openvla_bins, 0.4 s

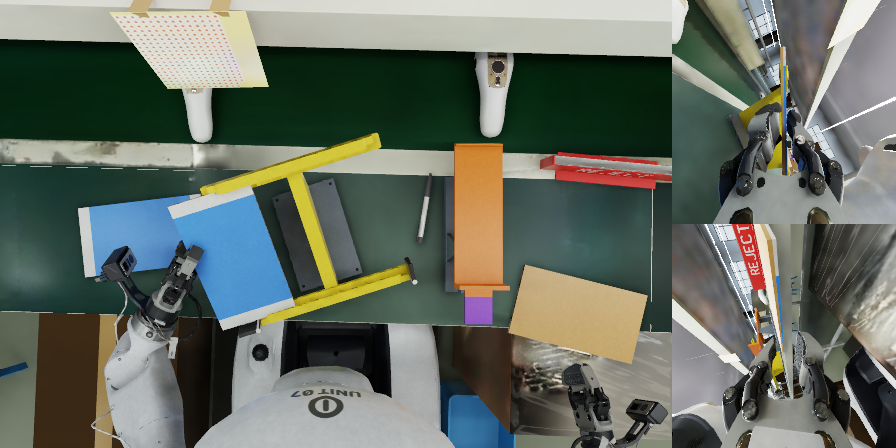R 488 287 946, -11 -96 26, -6 27 96, 26. L -239 44 813, 52 -82 -25, 11 35 -93, 6. Camera 962, -1 -3 -100

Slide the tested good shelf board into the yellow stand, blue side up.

128 128 128 128 128 128 57 134 126 128 128 128 128 0
